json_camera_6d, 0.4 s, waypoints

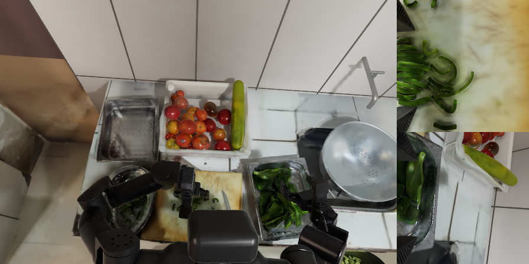R 391 190 1083, -16 -45 88, 98 -17 9, 103. L -25 300 1183, 6 48 87, -99 -7 10, 103. Camera 1186, 2 -48 -88
{"right": {"position": [0.391, 0.190, 1.083], "rotation": [-0.105, -0.876, -0.470, 0.982, -0.166, 0.090], "gripper": 0.103}, "left": {"position": [-0.025, 0.300, 1.183], "rotation": [-0.113, 0.874, -0.474, -0.992, -0.071, 0.104], "gripper": 0.103}}

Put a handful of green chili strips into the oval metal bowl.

{"right": {"position": [0.391, 0.190, 1.083], "rotation": [-0.105, -0.876, -0.470, 0.982, -0.166, 0.090], "gripper": 0.103}, "left": {"position": [-0.023, 0.302, 1.186], "rotation": [-0.111, 0.875, -0.472, -0.994, -0.107, 0.035], "gripper": 0.103}}
